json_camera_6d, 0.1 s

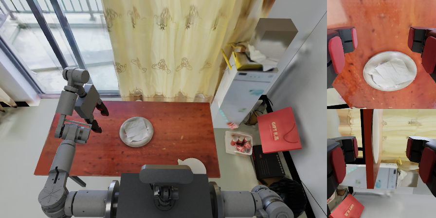R 207 483 1204, -12 -79 60, 2 -61 -79, 106. L -411 88 1339, 11 57 81, 24 -81 54, 106. Camera 1295, 2 -55 -83
{"right": {"position": [0.207, 0.483, 1.204], "rotation": [-0.992, 0.080, -0.092, 0.025, -0.608, -0.794], "gripper": 0.106}, "left": {"position": [-0.411, 0.088, 1.339], "rotation": [-0.964, -0.134, 0.229, 0.240, -0.810, 0.535], "gripper": 0.106}}

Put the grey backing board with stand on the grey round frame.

{"right": {"position": [0.206, 0.485, 1.207], "rotation": [-0.992, 0.081, -0.092, 0.025, -0.602, -0.798], "gripper": 0.106}, "left": {"position": [-0.410, 0.090, 1.341], "rotation": [-0.965, -0.133, 0.227, 0.237, -0.810, 0.536], "gripper": 0.106}}
